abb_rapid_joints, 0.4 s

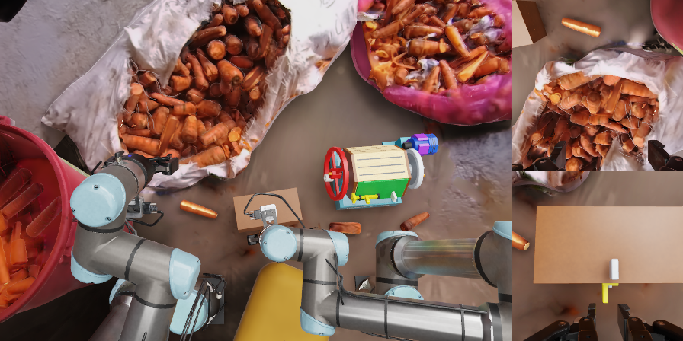R joints -6 -78 -126 -64 83 -104, 205 61 161, 12 1 -99, 14 -99 0, 27. L joints 71 -126 112 -103 -82 -15, 376 351 425, 49 -1 -87, 3 100 0, 88. Camera 136 112 1256, 24 -1 -97, -2 -100 1
T_ROB_R: MoveAbsJ [-6.3,-77.9,-126.5,-63.9,83.3,-104.1], vmax, fine, tool0;
T_ROB_R: g_MoveTo 26.8;
T_ROB_L: MoveAbsJ [71.2,-126.4,111.7,-103.3,-81.7,-14.6], vmax, fine, tool0;
T_ROB_L: g_MoveTo 87.6;

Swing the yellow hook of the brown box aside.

T_ROB_R: MoveAbsJ [-7.2,-81.4,-130.2,-56.6,83.2,-105.0], vmax, fine, tool0;
T_ROB_R: g_MoveTo 26.3;
